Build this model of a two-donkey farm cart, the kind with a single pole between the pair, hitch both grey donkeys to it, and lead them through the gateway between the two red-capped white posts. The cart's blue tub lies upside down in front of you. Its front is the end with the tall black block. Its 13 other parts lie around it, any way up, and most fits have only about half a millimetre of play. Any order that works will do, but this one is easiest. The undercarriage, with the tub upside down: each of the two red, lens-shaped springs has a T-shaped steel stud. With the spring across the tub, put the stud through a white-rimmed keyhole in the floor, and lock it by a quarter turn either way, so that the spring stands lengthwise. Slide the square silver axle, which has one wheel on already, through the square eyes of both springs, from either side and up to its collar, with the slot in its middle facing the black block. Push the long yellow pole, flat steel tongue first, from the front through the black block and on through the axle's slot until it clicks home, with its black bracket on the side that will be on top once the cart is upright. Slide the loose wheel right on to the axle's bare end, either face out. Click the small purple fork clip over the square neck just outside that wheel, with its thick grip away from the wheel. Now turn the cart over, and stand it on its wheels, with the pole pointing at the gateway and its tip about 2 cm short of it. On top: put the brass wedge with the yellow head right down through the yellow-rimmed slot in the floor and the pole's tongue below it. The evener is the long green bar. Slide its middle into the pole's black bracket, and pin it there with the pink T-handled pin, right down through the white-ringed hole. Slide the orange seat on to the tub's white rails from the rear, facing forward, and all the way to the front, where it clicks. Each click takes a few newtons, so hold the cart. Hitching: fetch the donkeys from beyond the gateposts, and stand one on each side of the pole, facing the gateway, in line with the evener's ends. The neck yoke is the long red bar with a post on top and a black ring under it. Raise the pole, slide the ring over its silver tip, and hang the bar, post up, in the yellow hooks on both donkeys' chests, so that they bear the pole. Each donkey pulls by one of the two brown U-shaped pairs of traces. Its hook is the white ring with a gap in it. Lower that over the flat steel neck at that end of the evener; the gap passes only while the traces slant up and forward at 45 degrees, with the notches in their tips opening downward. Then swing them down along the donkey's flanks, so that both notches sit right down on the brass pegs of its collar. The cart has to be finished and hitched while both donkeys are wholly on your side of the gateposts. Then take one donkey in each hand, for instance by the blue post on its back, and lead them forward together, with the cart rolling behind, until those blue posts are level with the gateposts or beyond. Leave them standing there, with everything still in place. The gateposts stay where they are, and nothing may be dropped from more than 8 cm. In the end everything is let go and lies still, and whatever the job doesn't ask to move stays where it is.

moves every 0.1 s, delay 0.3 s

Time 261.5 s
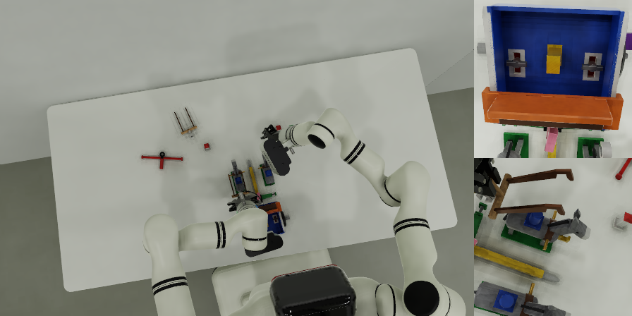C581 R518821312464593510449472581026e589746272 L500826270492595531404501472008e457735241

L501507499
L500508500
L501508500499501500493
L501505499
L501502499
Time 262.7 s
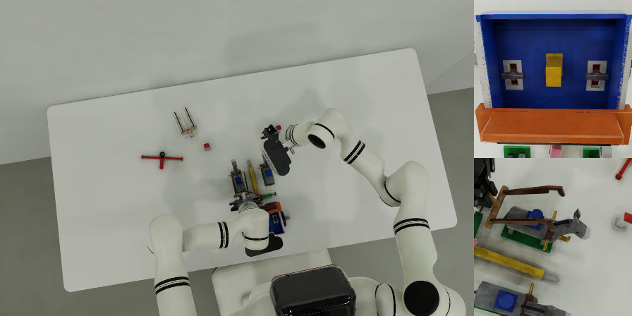C581 R518821312464593510449472581026e589746272 L501831270492595530403500475008e458738241

L501505500
L501505499
L500505499e500511496
L500505500e500512495
L500506499
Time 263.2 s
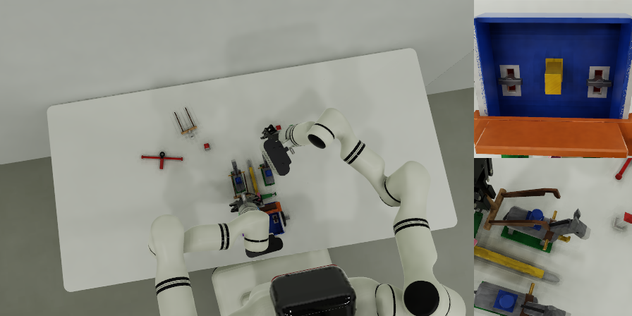C581 R518821312464593510449472581026e589746272 L501833270491595531403500474008e459739240

L501506499
L500503500
hold
hold
hold
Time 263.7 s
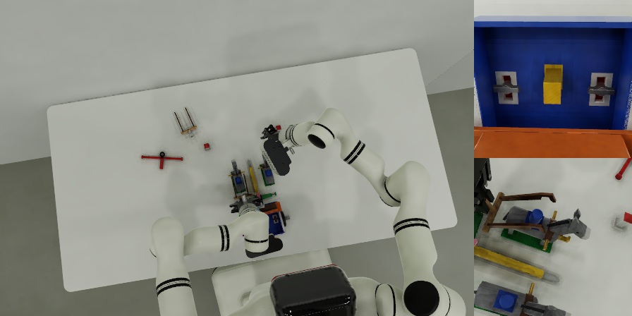C581 R518821312464593510449472581026e589746272 L501836269491595531403500474008e459743239

L500500501497499500493
L500500502494499499493
L500499503492499497493
L499499503490500497493
L499500504489499497493
L500500504488499496493
L500500503487499496493
